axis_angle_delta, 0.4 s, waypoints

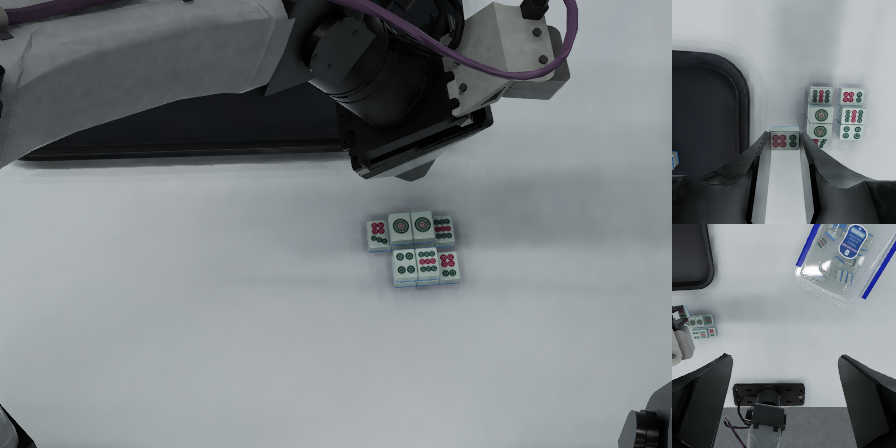R 271 -275 314, 49 0 -87, -1 -100 0, 87. L 253 -68 78, 9 -56 -82, -99 -11 -3, 23. Camera -114 -1 717, 43 -1 -90, 0 -100 1

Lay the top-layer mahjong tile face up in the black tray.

right position: 0.0 0.0 0.0
left position: 10.9 2.8 -0.8; rotation: 0.13 0.76 -0.63 2.6; gripper: 1.3
